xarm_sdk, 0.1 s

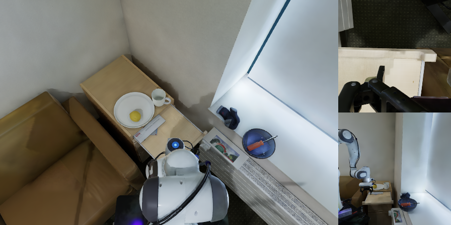R 343 5 74, 0 0 -100, -70 71 0, 89. Camera 66 46 1290, 44 -1 -90, 1 -100 2
arm.set_servo_cartesian([343.4, 4.7, 74.2, -179.9, -0.2, -135.3])
arm.set_gripper_position(846)

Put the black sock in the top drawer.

arm.set_servo_cartesian([357.4, -2.5, 74.8, -179.9, -0.3, -137.8])
arm.set_gripper_position(849)
